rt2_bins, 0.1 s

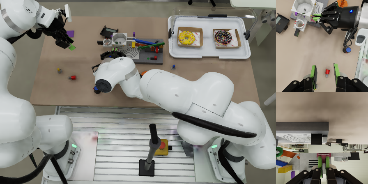R 471 161 87, 86 -3 -51, 2 100 -2, 10. L 404 347 230, -2 -45 -89, -93 -31 17, 41. Camera -208 25 1051, 42 1 -91, 2 -100 0

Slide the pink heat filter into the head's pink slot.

0 128 128 128 128 128 128 183 128 128 128 128 128 128 136
